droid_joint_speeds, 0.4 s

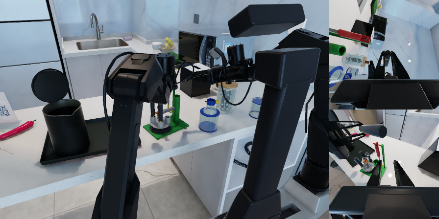R joints 19 104 -55 -34 16 -2, 437 -118 213, 75 59 -30, 60 -80 -7, 31. L joints -39 118 -70 -49 7 -104, 460 -10 258, 85 -52 -3, 15 20 97, 16. Camera -278 333 533, 80 -34 -49, -39 -92 0

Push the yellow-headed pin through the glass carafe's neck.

[-0.61, -0.19, -0.13, 1.34, 0.93, -1.37, 0.69, -0.18, 0.09, -0.58, 0.77, -0.21, 1.61, 1.00]
